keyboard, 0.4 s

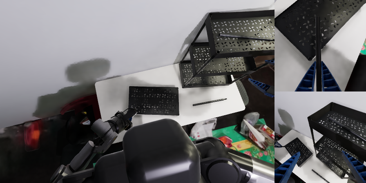R 468 610 229, -57 58 59, 72 -1 70, 101. L -46 1068 97, 40 85 36, 68 -1 -73, 12. Camera 1160, 0 97 24, 100 0 0

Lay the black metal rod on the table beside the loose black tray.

L> d10 f13 s27 e25 j2 x12
